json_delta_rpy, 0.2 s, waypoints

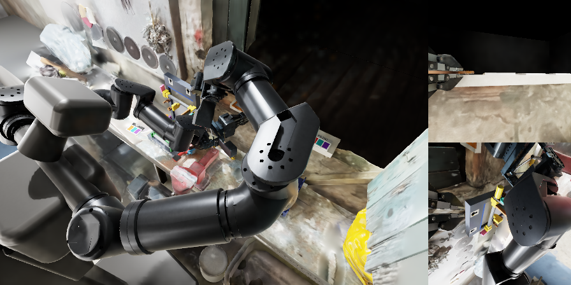R 456 -8 337, 27 69 -68, -63 66 42, 7. L 610 -127 177, 94 -34 4, 4 0 -100, 5. Camera 12 -461 824, 48 41 -77, 65 -76 0

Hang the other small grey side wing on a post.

{"left": {"position": {"x": 0.0, "y": 0.0, "z": -0.3}, "rotation": {"roll": 0.1, "pitch": 0.1, "yaw": 0.1}, "grip": 0.00}}
